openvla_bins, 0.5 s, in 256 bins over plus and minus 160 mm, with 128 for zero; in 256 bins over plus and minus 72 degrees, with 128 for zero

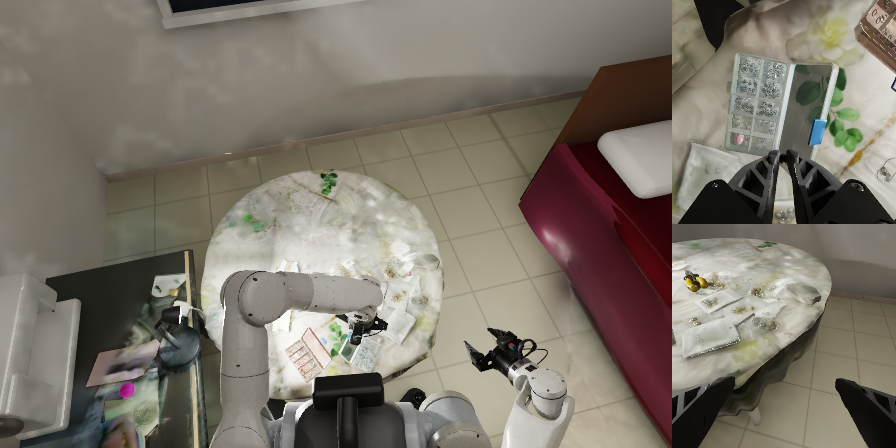R 411 332 1192, -37 -30 88, 89 -39 24, 82. L 76 318 1239, 1 55 84, -96 -23 16, 6. Camera 1309, -1 -54 -84

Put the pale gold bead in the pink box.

128 128 128 128 128 128 255 53 140 103 127 100 84 12
